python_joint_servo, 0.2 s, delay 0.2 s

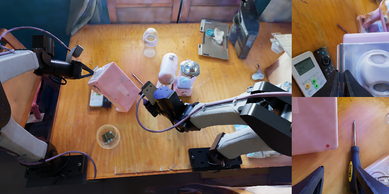R joints 51 86 21 28 15 -6, 256 -57 78, 70 43 -57, 65 -72 24, 39. L joints 2 99 59 -32 52 12, 348 180 134, 23 -77 -59, -41 -63 66, 7. Camera -78 -3 716, 46 -6 -89, -6 -100 4
right.servo_j([0.884, 1.493, 0.365, 0.497, 0.269, -0.109])
right.gripper.move(0.039)
left.servo_j([0.033, 1.721, 1.036, -0.565, 0.899, 0.207])
left.gripper.move(0.007)

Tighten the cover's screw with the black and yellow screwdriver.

right.servo_j([0.845, 1.568, 0.332, 0.610, 0.319, -0.172])
right.gripper.move(0.040)
left.servo_j([0.041, 1.729, 1.039, -0.568, 0.905, 0.219])
left.gripper.move(0.000)
